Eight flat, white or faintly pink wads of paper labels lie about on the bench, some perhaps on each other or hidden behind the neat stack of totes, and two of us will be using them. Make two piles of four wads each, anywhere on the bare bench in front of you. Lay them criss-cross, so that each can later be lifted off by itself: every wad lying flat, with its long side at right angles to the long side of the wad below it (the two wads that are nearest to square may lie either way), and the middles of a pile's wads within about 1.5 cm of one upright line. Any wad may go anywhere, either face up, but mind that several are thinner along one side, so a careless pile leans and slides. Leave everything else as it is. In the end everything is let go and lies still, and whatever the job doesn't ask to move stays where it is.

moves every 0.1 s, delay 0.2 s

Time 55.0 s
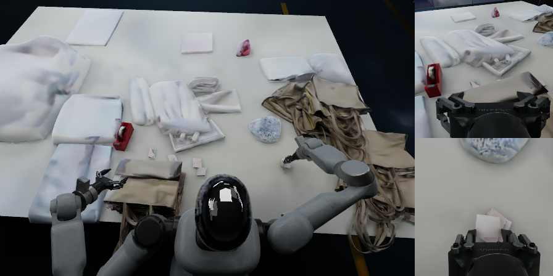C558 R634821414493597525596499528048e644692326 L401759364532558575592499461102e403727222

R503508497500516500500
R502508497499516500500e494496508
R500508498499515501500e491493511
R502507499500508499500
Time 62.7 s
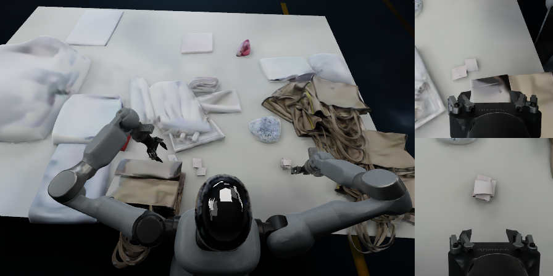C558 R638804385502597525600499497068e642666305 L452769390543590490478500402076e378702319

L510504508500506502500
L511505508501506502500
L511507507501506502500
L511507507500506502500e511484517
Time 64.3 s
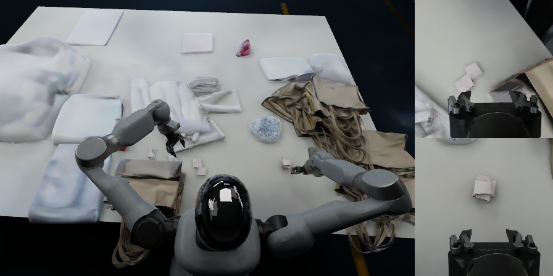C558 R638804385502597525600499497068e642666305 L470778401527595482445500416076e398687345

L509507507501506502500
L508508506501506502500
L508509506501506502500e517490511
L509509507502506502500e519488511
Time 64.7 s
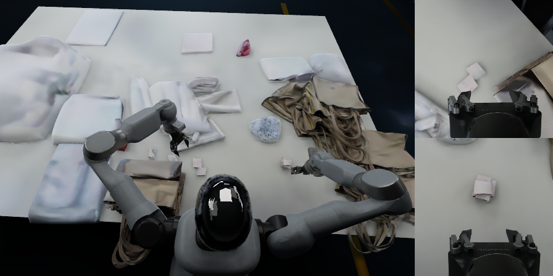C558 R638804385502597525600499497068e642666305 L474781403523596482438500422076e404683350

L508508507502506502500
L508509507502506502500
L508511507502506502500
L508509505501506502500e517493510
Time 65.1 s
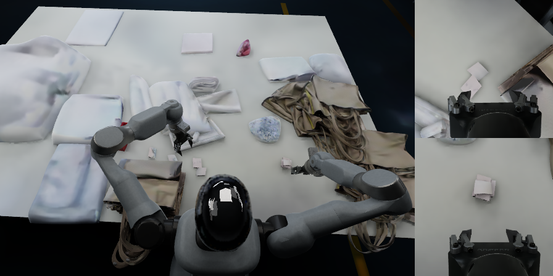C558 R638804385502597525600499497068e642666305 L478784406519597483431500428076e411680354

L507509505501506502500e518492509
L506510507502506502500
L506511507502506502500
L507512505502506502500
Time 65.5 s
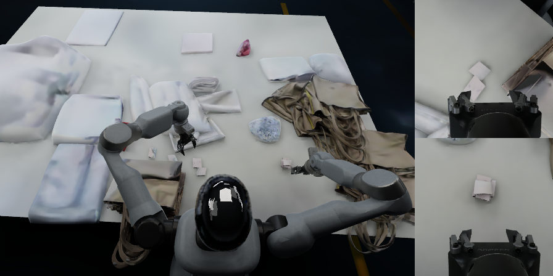C558 R638804385502597525600499497068e642666305 L481788408515597483425500434076e417679357

L508512505502507501500
L506510504501506501500
L505511504501505501500e515497507
L505512505502506501500e515497506
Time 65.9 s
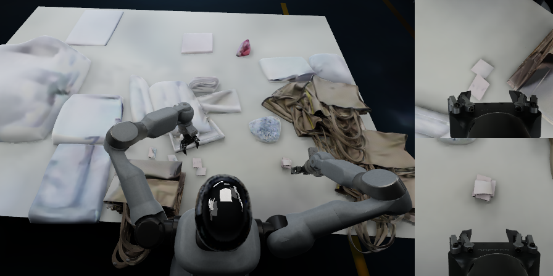C558 R638804385502597525600499497068e642666305 L484792410511598484419500441076e422680360

L504513504502506502500
L505513505502506502500
L506514504502507502500
L505511503502506501500
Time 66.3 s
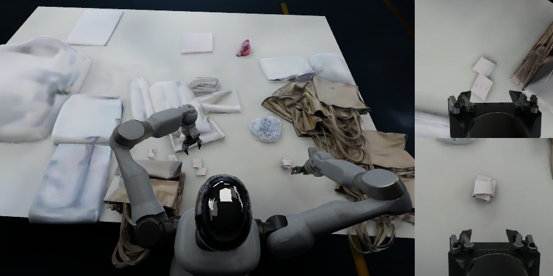C558 R638804385502597525600499497068e642666305 L486797412508599486414500449076e426680362

L504512502501505501500
L502514502501506501500
L503516502502507501500
L503515503502506501500
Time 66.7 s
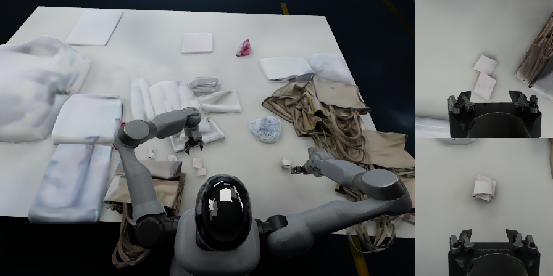C558 R638804385502597525600499497068e642666305 L488802413506599488410500457076e430682365

L504515502502506501500
L503514502502506501500
L502515501501506501500
L501516500501506501500
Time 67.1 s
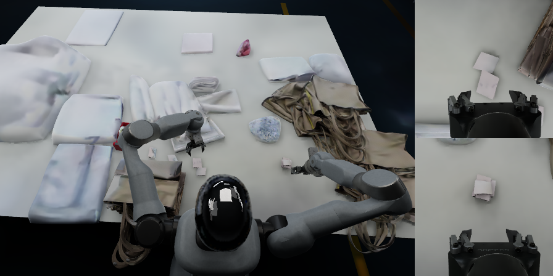C558 R638804385502597525600499497068e642666305 L489807414504600491406500465076e432685366

L500516501502506501500
L501516500502506501500
L502516499501506501500
L501515499501505500500
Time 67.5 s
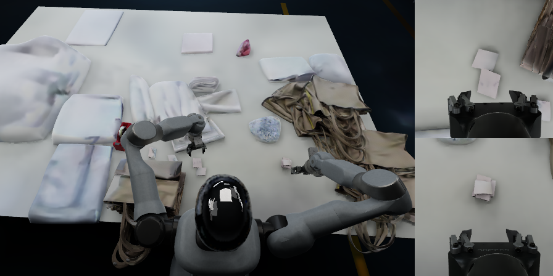C558 R638804385502597525600499497068e642666305 L490813416502600494404500473076e434687367

L500511500501504500500e498509501
L499510499501504501500
L501510498501504500500
L502510499501503500500
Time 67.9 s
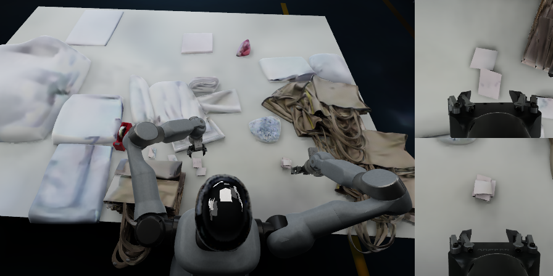C558 R638804385502597525600499497068e642666305 L490818416500600496402500479076e435690368

L500510498501503500500
L499509499
L499508498500502500500
L499507499501502500500
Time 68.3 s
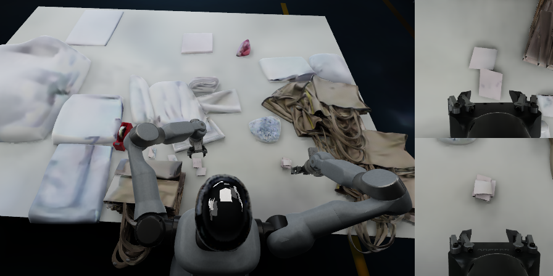C558 R638804385502597525600499497068e642666305 L490821416501600498401500483076e435692369

L499506499501502500500
L499506498500502500500
L498507499500502501500
L498507500
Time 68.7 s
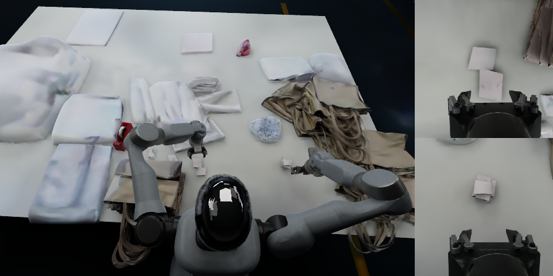C558 R638804385502597525600499497068e642666305 L490823415501600499401501486076e435693369

L500506500501502500500e498507500
L499506500e497506500
L501506498500502500500
L501505499
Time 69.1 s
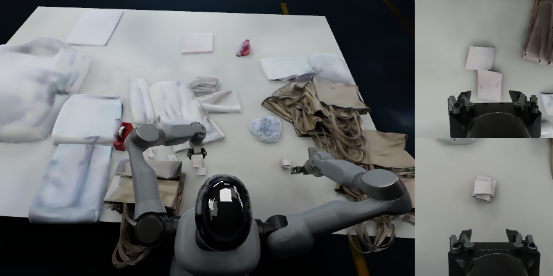C558 R638804385502597525600499497068e642666305 L490826416500600500401500489076e435694369

L500506499500502500500
L499506500501502500500
L499505499
L499503498
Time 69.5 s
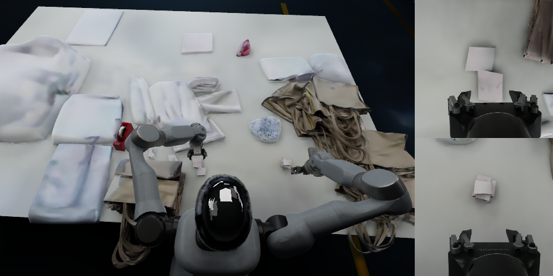C558 R638804385502597525600499497068e642666305 L490827416500600500400500491076e435695369

L499502499
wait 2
L499505500
L499508500
L498509500
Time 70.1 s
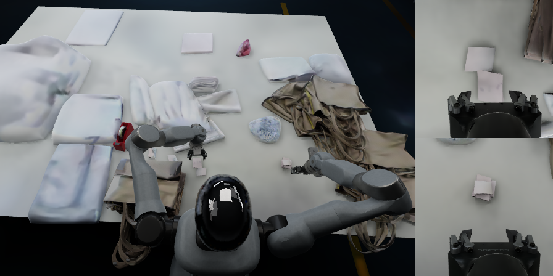C558 R638804385502597525600499497068e642666305 L490828415500600500400500492076e435696369

L500508500
L500507500
L500507500
L499506500
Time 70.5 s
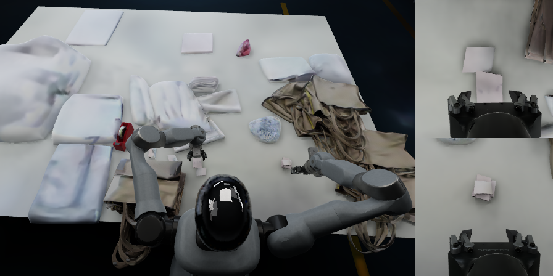C558 R638804385502597525600499497068e642666305 L490832415500600500400500492076e436698370

L500506500
L500504501
L500504501
L500505501
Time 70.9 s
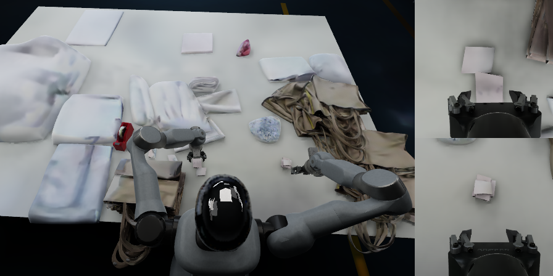C558 R638804385502597525600499497068e642666305 L489834415500600500400500492076e436699370

L501506500
L500505500
L500505500
L500505500e506499502
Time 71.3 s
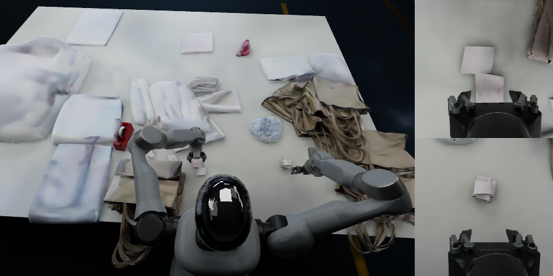C558 R638804385502597525600499497068e642666305 L489836415500600500400500492076e437700370

L500505500e507499502
L500504501
L500502503
hold
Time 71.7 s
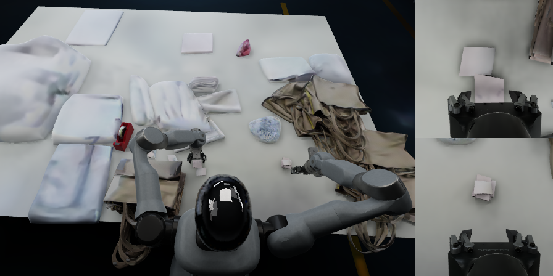C558 R638804385502597525600499497068e642666305 L489838415500600500400500492076e438701371

hold
hold
hold
L501500499500500500471
L500500499500500500471
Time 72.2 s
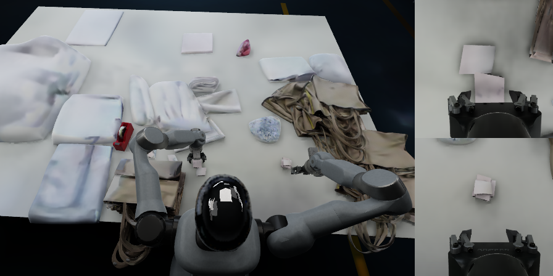C558 R638804385502597525600499497068e642666305 L489838415500600501400500491076e438701371

L500500500500500500479
L500500500500500500494
hold
hold
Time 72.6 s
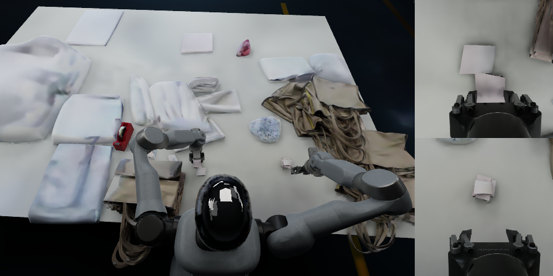C558 R638804385502597525600499497068e642666305 L489838415500600501400500492051e438701371

hold
L500497501500500500507
L500493502
L500494502
L500496502
L500498501
L500498501
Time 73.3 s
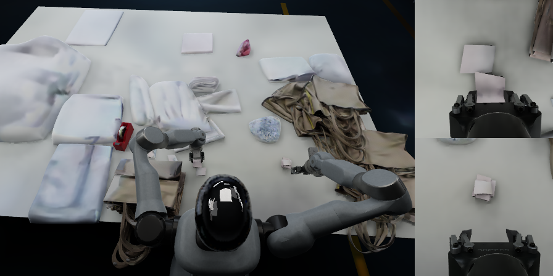C558 R638804385502597525600499497068e642666305 L489837416500600501400500492050e438700371

L500498501
L500498501
L500498501
L500498501
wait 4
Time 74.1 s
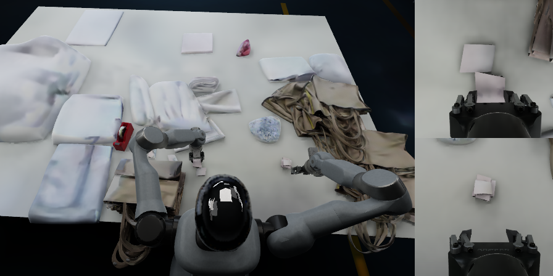C558 R638804385502597525600499497068e642666305 L489836416500600501400500492050e438699370

L500494500
L500488500
L501485501
L501489500
L503495494
L506499489
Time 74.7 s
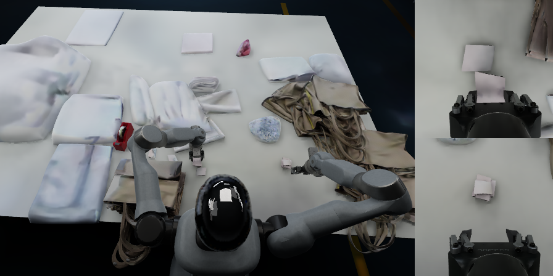C558 R638804385502597525600499497068e642666305 L489831416500600501400500492050e437697370

L508501487499502500500
L506500491
L506497492
L506493491
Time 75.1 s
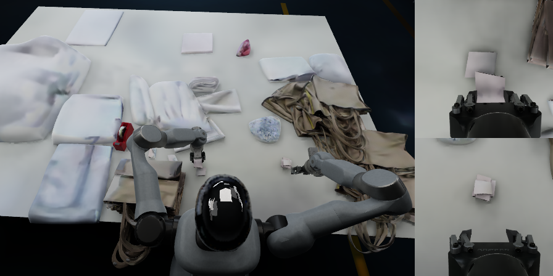C558 R638804385502597525600499497068e642666305 L491831412500600500400500493050e437695370

L508492489
L507492489501501500500
L506494490
L506493489500502500500e495499498
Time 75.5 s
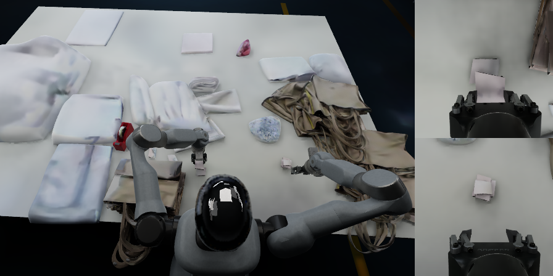C558 R638804385502597525600499497068e642666305 L494828408500600500400500493050e436694369

L506493489e494499498
L507493490
L504496494
L501498499
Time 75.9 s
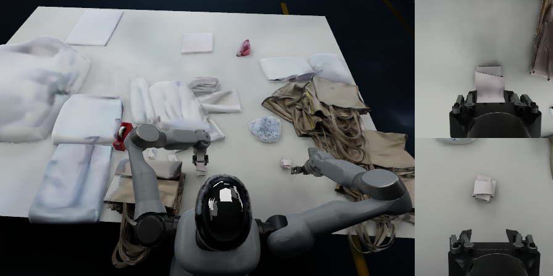C558 R638804385502597525600499497068e642666305 L496826404500600500400500495050e435692369

L499501500
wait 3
L501504498
L502507496
L503509494
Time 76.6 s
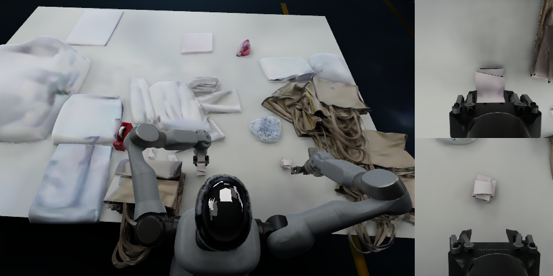C558 R638804385502597525600499497068e642666305 L496825404500600501400500495050e435692369

L503509494
L502506495
L502506496
L502506497
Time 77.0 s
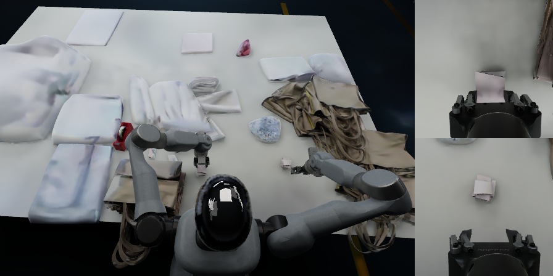C558 R638804385502597525600499497068e642666305 L497828402500600501400500495050e436694369

L502507497
L501507498
L501506498
L501506498
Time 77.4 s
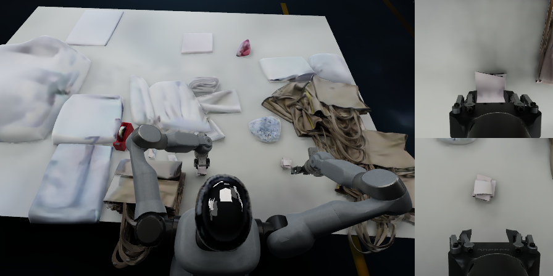C558 R638804385502597525600499497068e642666305 L498830401500600500400500495050e437695370

L501506499
L500505499
L500504500
L501505500
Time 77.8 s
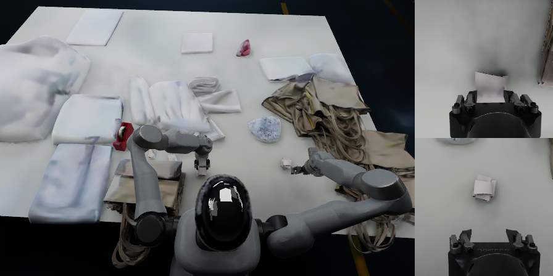C558 R638804385502597525600499497068e642666305 L498832400500600500400500495050e437696370

L500506500
L500506500
L500506500
L500507500
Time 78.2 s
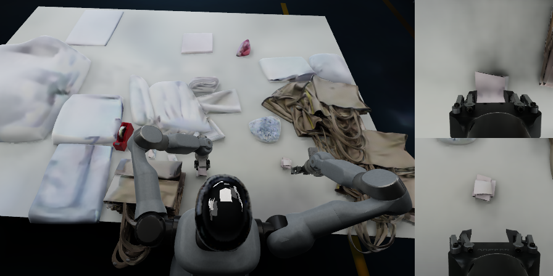C558 R638804385502597525600499497068e642666305 L498833400500600500400500495050e437697370

L500505500
L500503500
hold
hold
